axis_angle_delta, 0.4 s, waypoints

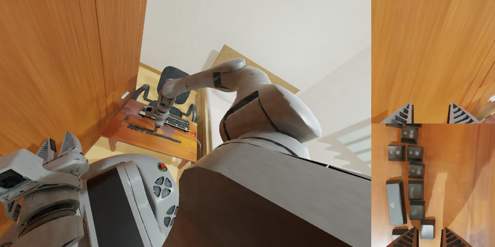R 433 -360 29, 10 -9 -99, 75 -65 14, 23. L 341 67 286, 93 -2 -36, 10 -95 30, 35. Base. Head -43 54. Camera 43 -22 687, 37 -64 -67, -56 -73 39

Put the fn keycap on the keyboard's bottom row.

right position: -0.2 0.0 -0.9; rotation: -0.05 0.99 -0.14 0.2; gripper: 2.5
left rotation: -0.03 -1.00 0.02 0.1; gripper: 3.6
base: 0.0 0.0 0.0
head: 0.0 -0.1
